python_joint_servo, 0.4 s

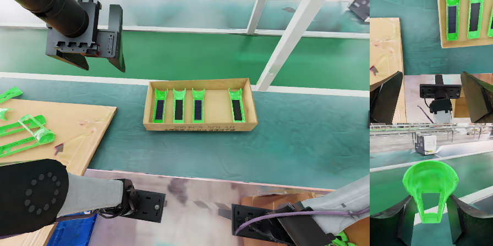R joints -54 148 92 77 -29 12, 456 -679 151, 87 -37 32, -38 -92 -1, 43. L joints 12 86 110 -87 5 9, 277 258 312, 44 1 -90, 3 -100 0, 87. Camera 23 28 549, 46 8 -88, 13 -99 -2
right.servo_j([-0.936, 2.581, 1.611, 1.349, -0.509, 0.203])
right.gripper.move(0.043)
left.servo_j([0.205, 1.510, 1.917, -1.523, 0.080, 0.160])
left.gripper.move(0.087)

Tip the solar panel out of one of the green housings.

right.servo_j([-0.889, 2.368, 1.395, 1.211, -0.474, 0.108])
right.gripper.move(0.000)
